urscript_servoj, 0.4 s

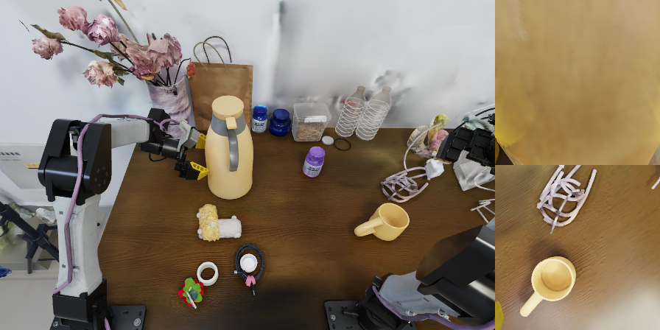R joints -43 76 97 -83 -5 -9, 213 -486 303, 40 -24 -88, -53 -85 0, 94. L joints -9 127 90 -39 73 77, 412 85 109, -8 -96 -29, -100 9 -3, 94. Camera -120 -1 698, 65 -4 -76, -3 -100 3
servoj([-0.7465, 1.3315, 1.6845, -1.4461, -0.0919, -0.1656]) # right
rq_move(0) # right
servoj([-0.1568, 2.2246, 1.5784, -0.6784, 1.2732, 1.3397]) # left
rq_move(0) # left

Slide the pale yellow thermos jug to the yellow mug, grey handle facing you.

servoj([-0.3034, 2.1945, 1.5163, -0.4088, 1.2698, 1.0525]) # left
